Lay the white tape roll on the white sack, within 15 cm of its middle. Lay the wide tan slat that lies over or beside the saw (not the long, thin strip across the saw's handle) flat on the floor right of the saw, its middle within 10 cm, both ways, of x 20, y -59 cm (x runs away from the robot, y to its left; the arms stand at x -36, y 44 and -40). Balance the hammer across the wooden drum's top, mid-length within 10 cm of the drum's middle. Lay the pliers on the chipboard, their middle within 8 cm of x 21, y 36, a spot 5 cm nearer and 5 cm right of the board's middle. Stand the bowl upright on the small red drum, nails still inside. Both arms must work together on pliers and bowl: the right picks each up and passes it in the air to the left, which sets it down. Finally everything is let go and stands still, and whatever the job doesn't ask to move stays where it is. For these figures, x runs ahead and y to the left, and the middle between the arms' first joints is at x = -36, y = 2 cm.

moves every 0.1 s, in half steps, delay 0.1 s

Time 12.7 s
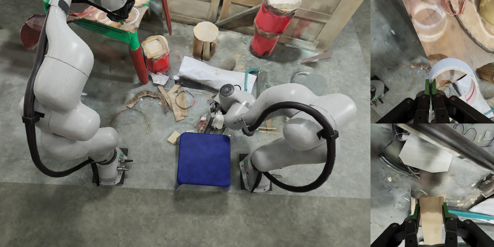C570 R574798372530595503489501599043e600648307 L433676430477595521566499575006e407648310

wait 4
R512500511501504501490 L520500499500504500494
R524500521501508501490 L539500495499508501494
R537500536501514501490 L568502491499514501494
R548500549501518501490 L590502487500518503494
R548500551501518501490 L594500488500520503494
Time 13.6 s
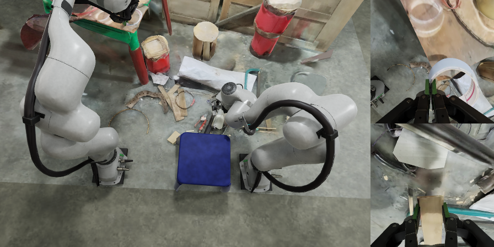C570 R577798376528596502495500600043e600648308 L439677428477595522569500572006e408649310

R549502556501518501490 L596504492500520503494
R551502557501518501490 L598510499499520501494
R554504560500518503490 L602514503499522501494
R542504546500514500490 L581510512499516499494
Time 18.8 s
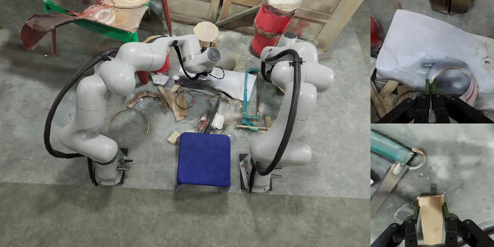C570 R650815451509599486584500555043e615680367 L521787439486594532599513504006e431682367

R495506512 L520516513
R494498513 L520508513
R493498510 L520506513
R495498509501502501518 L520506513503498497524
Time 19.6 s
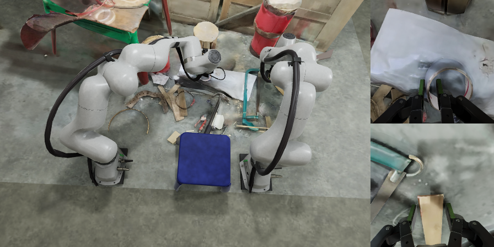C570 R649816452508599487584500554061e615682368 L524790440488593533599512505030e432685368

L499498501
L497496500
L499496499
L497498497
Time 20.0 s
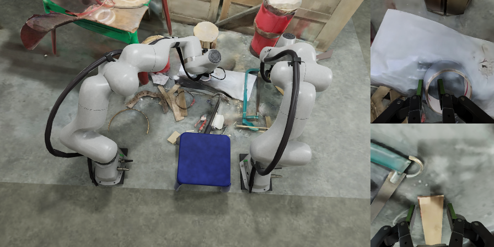C570 R649816452508599487584500553061e615682368 L524790441488593533599511505030e433685369

L497498497
L497498497
L497498497
L497498497
L497498497
R501480499 L497478497
R500460500 L497458497
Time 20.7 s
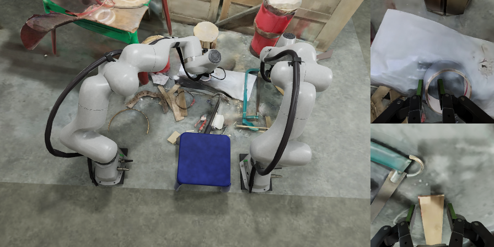C570 R649816452508599487585501553061e615682368 L525790441488593533599511505030e433685368

R501426499 L497424497
R498396496 L494396495
R500394492 L492398490
R501404487 L489412488
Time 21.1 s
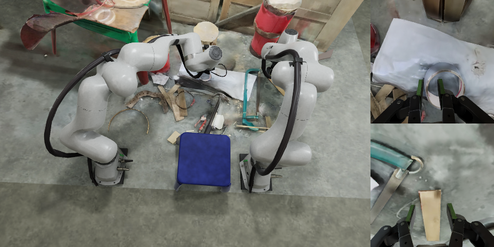C570 R649806454507599487585501553061e615679366 L526779442489593535599510505030e432682366

R502438486 L488446486494500503500
R503468481 L488476486493500502500
R505488480 L489494488493500502500
R505496480 L489502488492500503500
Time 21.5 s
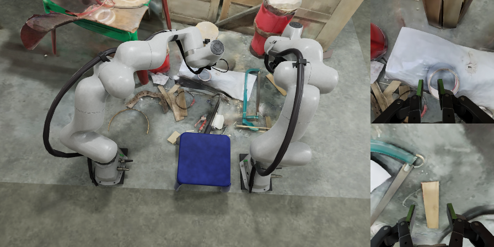C570 R648799454506599487585502553061e614675363 L525772442489592536599510505030e431678364

R506496481 L489502488492500503500
R505496483 L489502488492500503500
R506494484 L492500490494500500500
R504492487 L497498494
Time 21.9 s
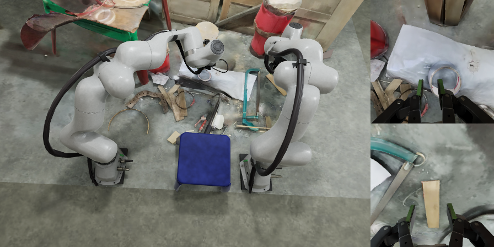C570 R649799453506599486585502553061e614675362 L524772441487593534599511505030e431678364

R501492493 L497496497
R500494497 L497498497
hold
hold
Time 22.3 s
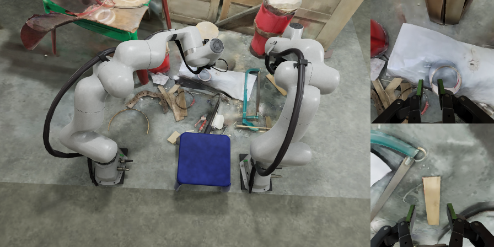C570 R649798451507599486584502554061e614673361 L524772441488594533599511505030e430678364

R500504506
R500504506
R500504506
R502502504
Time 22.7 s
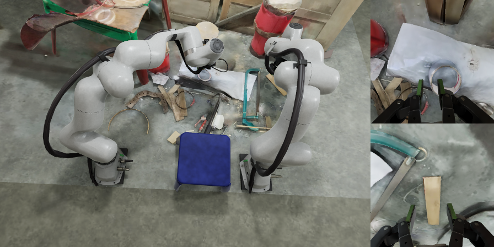C570 R649798452507599487584501554061e614673361 L524772440488594533599511505030e430678364

R502502504
R502502504
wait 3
R483502492501506499500 L485490492503502500500
R465502479501512499500 L471484484504506498500
R442500463503518500500 L453474471508510497500
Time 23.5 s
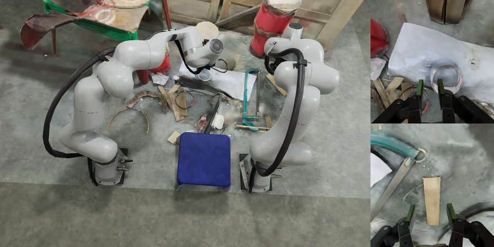C570 R648799452508599487585500553061e613672360 L523772439487593533599512505030e428676363

R422494449503524500500 L442466463511512494500
R415488439504528501500 L431462457512514492500
R412482434504530501500 L425458451512514492500
R412480431504530501500 L421458447512514492500
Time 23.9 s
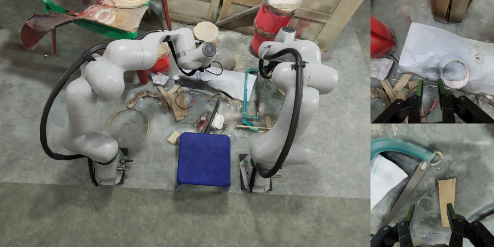C570 R637800446507599487589499545061e609669357 L515767435492592538600509500030e421667356

R412482431504530501500 L421456447515516492500
R431484443503526503500 L437464456513514495500
R431484443504526504500 L437462456513514495500
R429486441504528504500 L441460455512514492500
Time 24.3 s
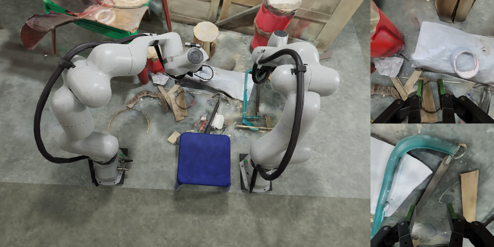C570 R626799440507599488593498536061e606664352 L505763429495590543600508495030e415658345

R420486436504530504500 L437454454514516491500
R431486445503526503500 L447458463512512492500
R426486444504526504500 L444454460514514494500
R424486444506528503500 L446450459514514494500
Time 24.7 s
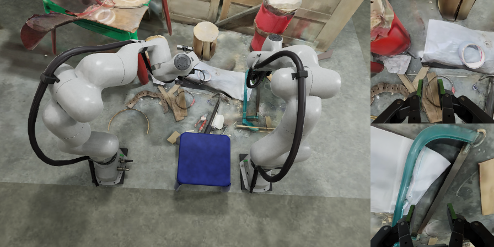C570 R615798432505599488597498525061e603660346 L495759423500588547599505489030e410651327

R416486440504530504500 L441448455515516492500
R429486447504526504500 L453452466515514492500
R425486446504526504500 L450448466515514492500
R424486444504528504500 L450446463517516491500
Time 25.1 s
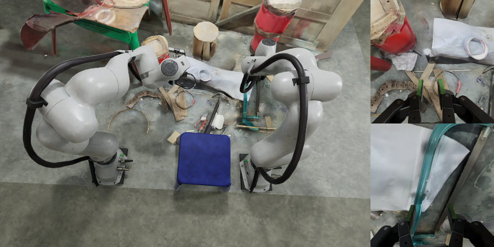C570 R605798426504599490599497514061e601657341 L485754417504586551599504485030e408649311

R415486439504530504500 L448442456517518491500
R428486448503526503500 L460450461515516492500
R427484447503526503500 L460448458515516492500
R425484446503528503500 L461446454515518489500
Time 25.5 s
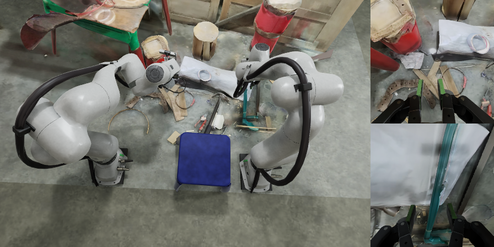C570 R595798419503600491600497504061e599655336 L475749412509583555598503480030e403650296

R418486442504530504500 L455444451515518489500
R431488451504524504500 L467452459512516489500
R429488447503526503500 L470452459514516491500
R428486446503528503500 L471454460514518491500
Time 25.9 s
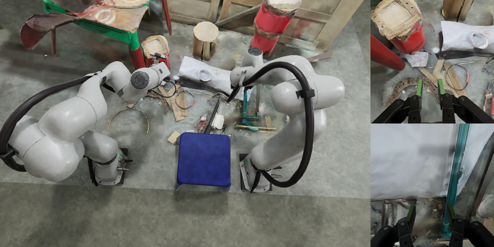C570 R584797413502600492600497493061e598653331 L466744407514580559597502475030e394652284

R419486440503530503500 L468454458514518491500
R432486450502524504500 L478460464511516491500
R431486448502526504500 L487462469510514492500
R429486447503528503500 L496466475510512492500
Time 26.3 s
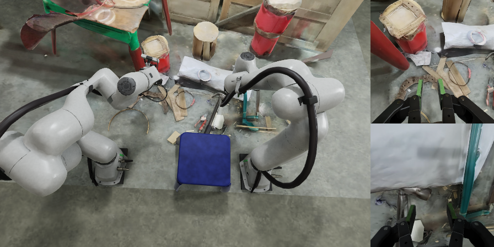C570 R575797407501600493599498484061e597652328 L460741403518577561596501471030e386656275

R422488443503530503500 L500468479507512493500
R432488450503526503500 L506472484505512494500
R438488452503524503500 L512476489504510496500
R445488456503524503500 L518480492501508496500
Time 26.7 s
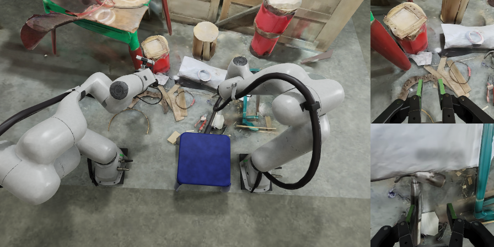C570 R563796400500600495596498473061e596651324 L456739400520575563595501468030e380660270

R450490460502522504500 L521484495501508496500
R454490464502520504500 L524484497501508496500
R462490468500518503500 L524486497500508497500
R470490473500516503500 L525484499501508496500
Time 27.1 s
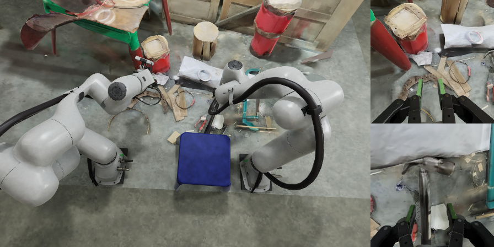C570 R557796395499600496594499466061e595650322 L456739400521575563595501468030e379661269

R475490477500514503500 L521484500501506496500
R478492480500512503500 L519486503
R479492478499512501500 L512490505
R479492478499512501500 L506494505e495494514
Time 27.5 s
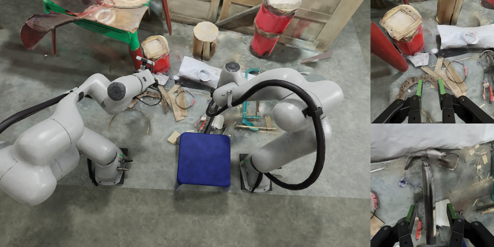C570 R554796393499600497593500463061e595650321 L459737399524574563594499465030e377661270

R478492480499512501500 L503498506e495494514
R481492480500512503500 L502502504
R485492484500510503500 L503504503
R491492486499508501500 L501504501
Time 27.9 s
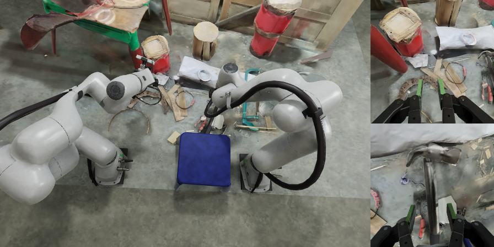C570 R551796392499600497592500460061e595650320 L459736399525574562593499464030e377660271

R494492489499508501500 L501504501
R494492489499506501500
R494492489499506501500
R495492490
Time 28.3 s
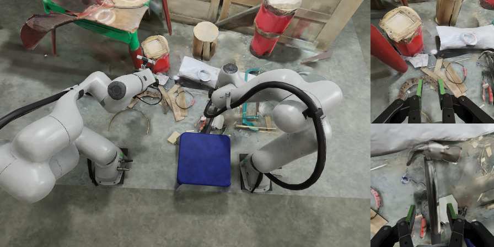C570 R551795392498600497591500459061e595650320 L459737400524574562594499465030e377660272

R500494492
R503496494
R504498498
R504500498
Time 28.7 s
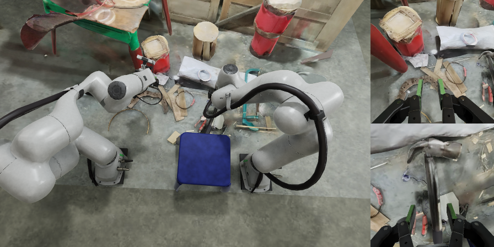C570 R550795391498600497591501458061e595650319 L459737400524574562594499465030e377660272

hold
hold
hold
hold
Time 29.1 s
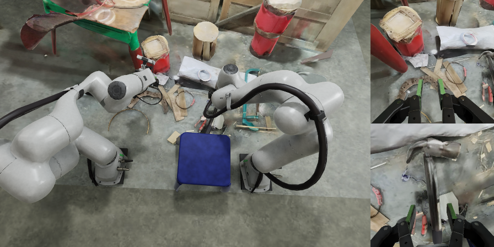C570 R551795390498600497591501457061e595650319 L459737400524574562594499465030e377660272

hold
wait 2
R500500506506500497500
R500504506513498495500
R505506507519498491500
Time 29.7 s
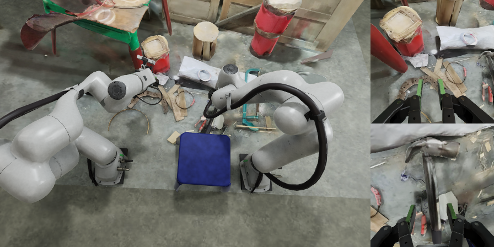C570 R551795390499600497591500458061e595650319 L459737400524574562594499465030e377660272

R505510510526498489500
R505512507531498490500
R504512504532496491500
R503512503531496493500
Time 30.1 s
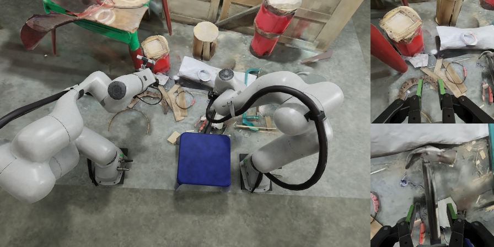C570 R552796392507599510591497459061e595650318 L459737400524574562594499465030e377660272

R501512501529496494500
R499512501529496494500
R494512500528496496500
R491520498525496499500
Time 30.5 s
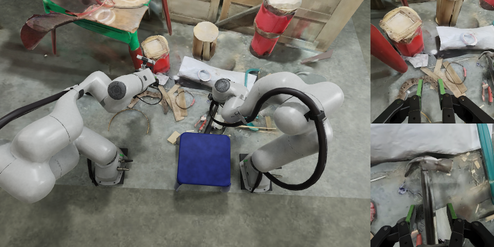C570 R555797393515596525591497459061e595650319 L459737400524574563594499465030e377660272

R488530495523496499500
R485542492511496502500
R482554490504496504500
R481560491499496504500
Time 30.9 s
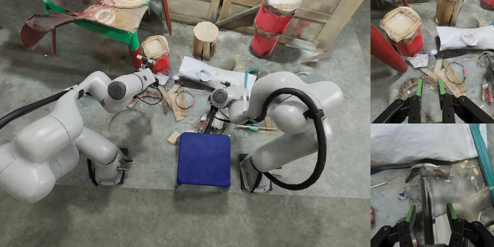C570 R556799393517592536591499459061e594650321 L459737400524574563594499465030e377660272

R478562494497496506500
R477562495495496506500
R477564495493496507500
R479562497493496507500
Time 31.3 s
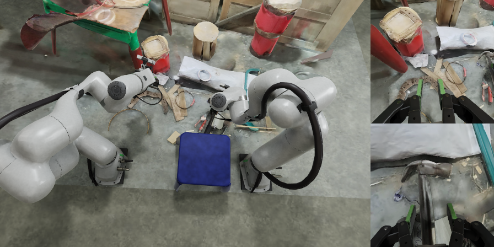C570 R556805393518591537591498459061e592652326 L459737400524574563594499465030e377660272

R480562495493496507500
R480560495493496507500
R480556493492496509500
R478546491492496509500
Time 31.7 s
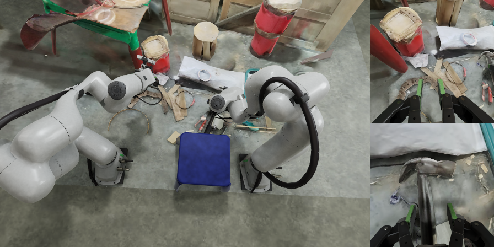C570 R556810394518591537591498459061e589654331 L459737400524574563594499465030e377660272

R480536490492494509500
R480528490493494507500
R481524488493494507500
R482522487493496507500
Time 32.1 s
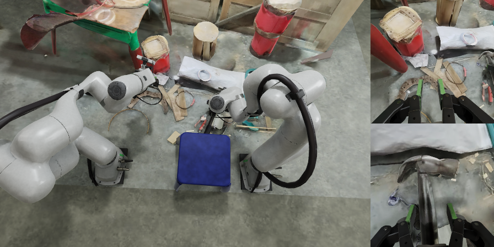C570 R555811394518591537591499459061e588656334 L459737400524574563594499465030e377660272

R482522487493496507500
R485522489495496506500
R488516492496496504500
R491510495499498501460
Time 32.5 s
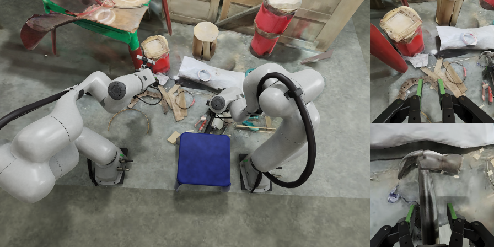C570 R554814393515593535592500460061e588657335 L459737400524574563594499465030e377660272

R494502497500500500460
R497498500500500500460
R499494501500500500460
R501496501500500500461
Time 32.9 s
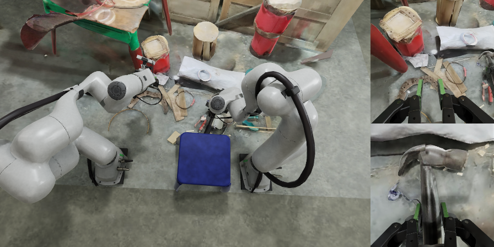C570 R553815393514593534592501461031e587657337 L459737400524574563594499465030e377660271

R503496500500500500469
R503496500500500500469
R503496500500500500469
R503496500
R503496500
R503496500
R503496500
R503484494
R501474487
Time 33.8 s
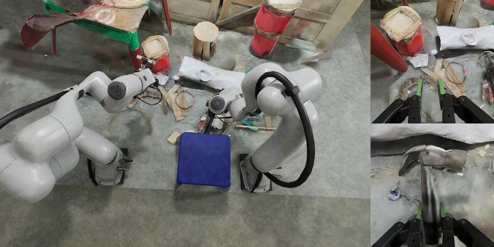C570 R553815393514593534592501461031e587657336 L459737400524574563594499465030e377660271

R499458483
R498444479
R495424479
R495410482504496498490
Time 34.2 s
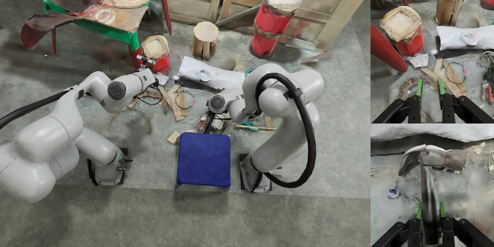C570 R552812391514594532591500459031e589655332 L459737400524574563594499465030e377660271

R498398485506496500490
R502392489506496497490
R510374492507496495490
R514360494507496493490
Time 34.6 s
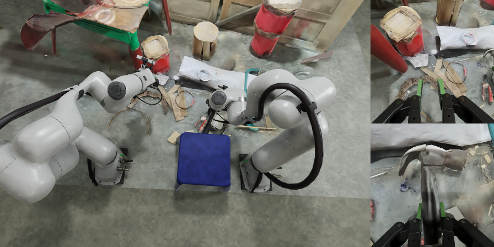C570 R550800390512594531591502459031e594651320 L459737400524574563594499465030e377660271

R517354494507494493490
R517356491507494493490
R518380489507496493490
R519406488505496494490
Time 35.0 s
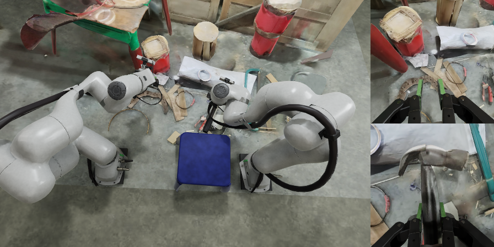C570 R550782391512594533592502460031e601648305 L459737400524574563594499465030e377660271

R519442488503498494490
R516466488501498493490
R514480491500498494490
R511486494500498494490
